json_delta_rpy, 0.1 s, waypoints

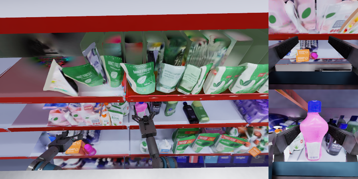R 567 -41 186, 99 16 -6, 16 -99 2, 80. L 456 386 67, 76 0 -65, 0 -100 0, 92. Base. Camera 49 -1 848, 71 0 -71, -1 -100 -1

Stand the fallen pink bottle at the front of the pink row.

{"right": {"position": {"x": -0.4, "y": 0.4, "z": -12.2}, "rotation": {"roll": -0.2, "pitch": 1.0, "yaw": 0.0}, "grip": 0.82}, "left": {"position": {"x": -0.5, "y": 0.2, "z": -0.6}, "rotation": {"roll": 0.1, "pitch": -0.1, "yaw": -0.1}}}
